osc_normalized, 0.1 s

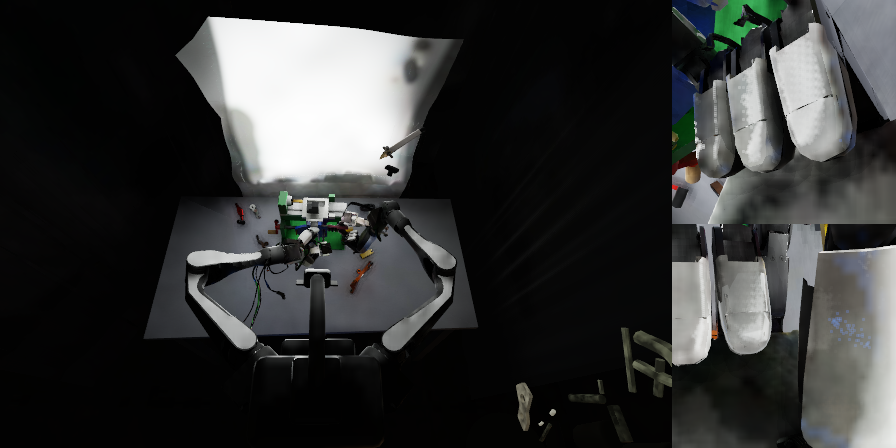R 499 -77 134, 74 55 -39, 48 -3 87, 14, tips 40 93 67, 43 53 72, 26 76 4, 40 74 -8, 53 73 -26. L 488 23 113, 100 -2 -6, -6 2 -100, 16, tips 37 -94 69, 36 -51 71, 20 -73 12, 33 -72 -2, 47 -71 -16. Camera -172 -18 1301, 51 -3 -86, -1 -100 2

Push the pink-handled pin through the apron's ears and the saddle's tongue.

[0.000, 0.000, 0.000, 0.006, 0.085, 0.004, 1.00, 0.000, 0.000, 0.000, 0.000, 0.000, 0.000, 0.000, 0.000, 0.000, 0.000, 0.000, 0.000, 0.000, 0.000, 0.000, 0.002, -0.004, -0.001, 0.000, 0.000, 0.000, 1.00, 0.000, 0.000, 0.000, 0.000, 0.000, 0.000, 0.000, 0.000, 0.000, 0.000, 0.000, 0.000, 0.000, 0.000, 0.000]
